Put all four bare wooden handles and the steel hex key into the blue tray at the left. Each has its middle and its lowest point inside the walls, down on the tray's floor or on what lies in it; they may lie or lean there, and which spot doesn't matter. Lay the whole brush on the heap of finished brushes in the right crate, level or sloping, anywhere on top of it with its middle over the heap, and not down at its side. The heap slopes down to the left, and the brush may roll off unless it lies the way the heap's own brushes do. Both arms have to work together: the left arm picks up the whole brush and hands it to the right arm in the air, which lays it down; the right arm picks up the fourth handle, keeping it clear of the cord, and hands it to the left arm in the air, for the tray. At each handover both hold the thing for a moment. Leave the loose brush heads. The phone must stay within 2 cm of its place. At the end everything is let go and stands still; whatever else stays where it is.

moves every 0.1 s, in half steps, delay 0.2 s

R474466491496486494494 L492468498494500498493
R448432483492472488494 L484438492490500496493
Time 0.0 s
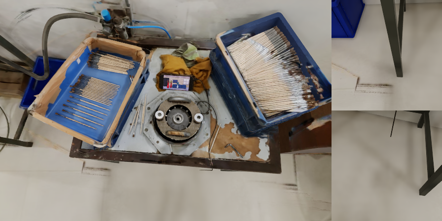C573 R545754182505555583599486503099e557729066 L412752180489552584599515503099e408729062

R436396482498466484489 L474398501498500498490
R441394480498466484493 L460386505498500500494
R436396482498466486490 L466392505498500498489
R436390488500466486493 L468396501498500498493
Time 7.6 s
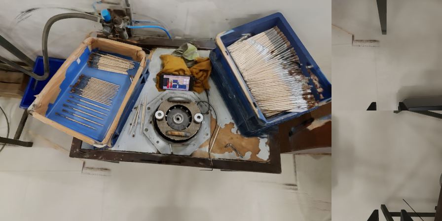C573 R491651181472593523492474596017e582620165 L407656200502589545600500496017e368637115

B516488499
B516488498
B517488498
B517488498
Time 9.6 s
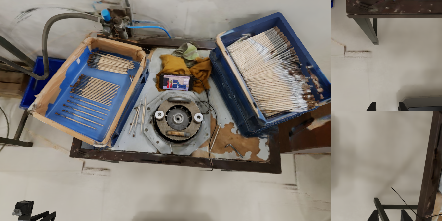C573 R507651201473593523493474596017e598620182 L424656221502589545600500494017e383637137

B516488498
B516488498
B516488499
B517488499
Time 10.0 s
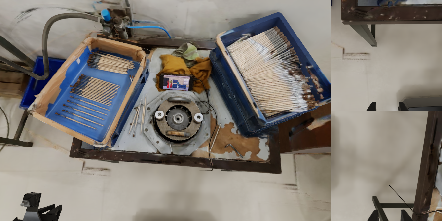C573 R510651205473593523494474596017e601620186 L427656225503589545600500494017e386637141

B517488498
B517488498
B517488498
B517488498
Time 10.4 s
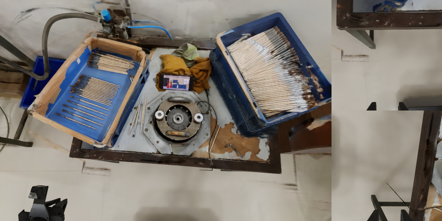C573 R513651208473593524494474596017e604620189 L430656229503589545600500493017e389637145

B517488498
B517488498
B517488498
B517488498
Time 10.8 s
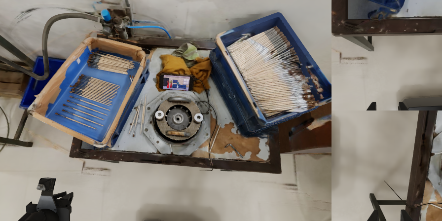C573 R517651212473593524494474596017e608620193 L434656234503589545600500493017e392637150

B517488498
B517488498
B517488499
B517488498
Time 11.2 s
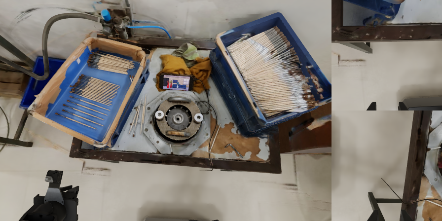C573 R520651216473593524495474596017e611620197 L437656238503589545600500493017e396637154

B516488498
B516488498
B516488498
B517488499
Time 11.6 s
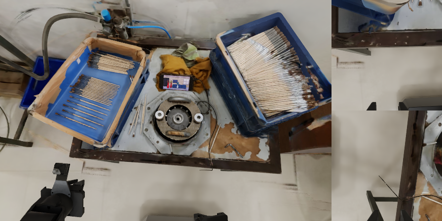C573 R523651220473593524495474596017e614620200 L441656242503589545600500492017e399637158

B517488499
B517488498
B517487498
B517487498
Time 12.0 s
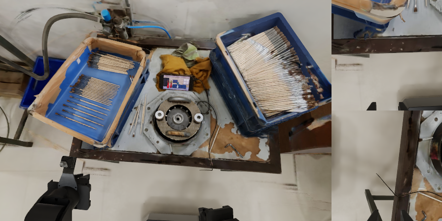C573 R527651224473593524495474596017e617620204 L444656246503589545600500492017e402637162

B517488498
B517488498
B517488498
B517488498
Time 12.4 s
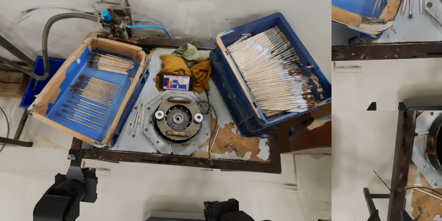C573 R530651228473593524496474596017e621620207 L448656250504589545600500492017e405637167

B517488498
B517488498
B517488498
B517488498
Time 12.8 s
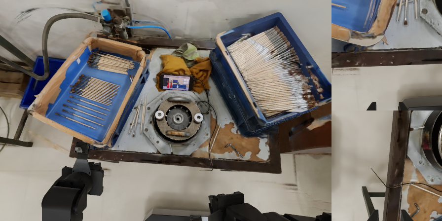C573 R534651232473593524496474596017e624620211 L452656254504589545600500491017e408637171

B517488498
B517488499
B517488499
B517488498
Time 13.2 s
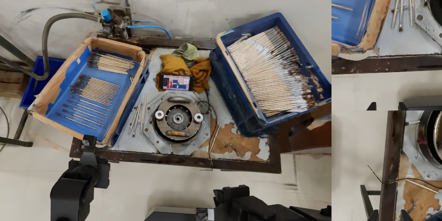C573 R537651236474593524497474596017e628620214 L455656259504589545600500491017e412637176

B517488498
B517488498
B517488498
B516488498
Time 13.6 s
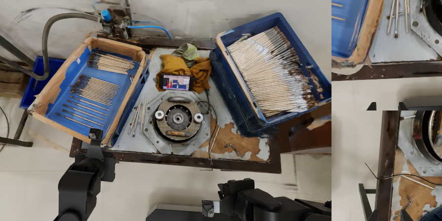C573 R541651239474593524497474596017e631620218 L459656263504589545600500491017e415637180

B516488498
B516488498
B517488498
B517488498
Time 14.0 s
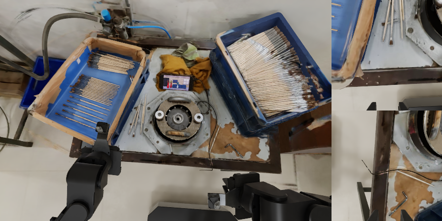C573 R544651243474593524497474597017e634620221 L462656267504589545600500490017e418637184

B517488498
B517488498
B517488499
B517488499
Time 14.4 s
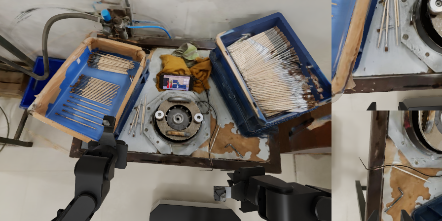C573 R548651247474593525498474597017e638620225 L466656271504589545599500490017e422637189

B517488498
B517488498
B517488498
B517488498
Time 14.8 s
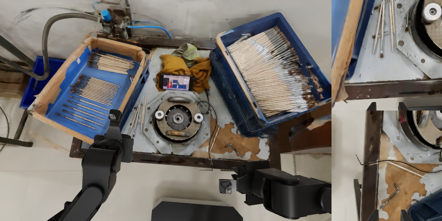C573 R551651251474593525498474597017e641620228 L469656275505589545599500489017e425637192

B517488498
B517488498
B517488498
B517488498
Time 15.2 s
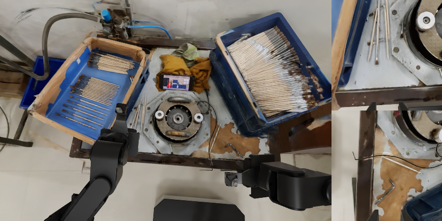C573 R555651255474593525498474597017e645620232 L473656279505589545599500489017e428637197

B517487499
B517487499
B513490499
B509494499
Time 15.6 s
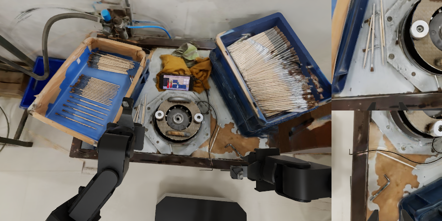C573 R558651258474593525499474597017e648620235 L477656283505589545599500489017e431637201

B505497499
hold
hold
hold
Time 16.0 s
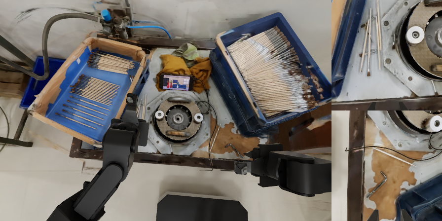C573 R560651260474593525499474597017e650620237 L478656285505589545599500489017e433638203

L494530500506500502500
L488558499510500503500
L481580485505502508500
L481572485509502507500e483502463
L485570487510502505500e486500467
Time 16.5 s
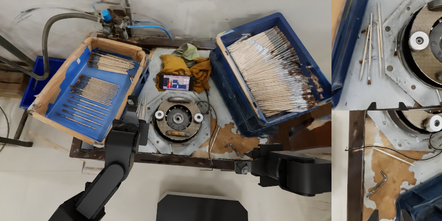C573 R560651260474593525499474597017e650620236 L476667287504586551599503488017e431640200

L485574481506504506500
L485576483505504508500
L485576485507502508500
L485570487508502505500
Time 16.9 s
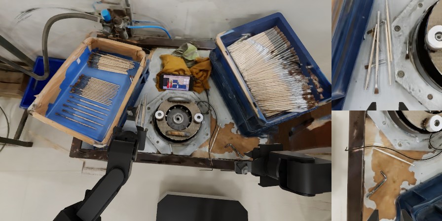C573 R560651260474593525499474597017e650620236 L474680286502583556599506488017e429641195

L483574485506504506500
L481572489509502507500
L479572491509502507500
L482572503504502506500
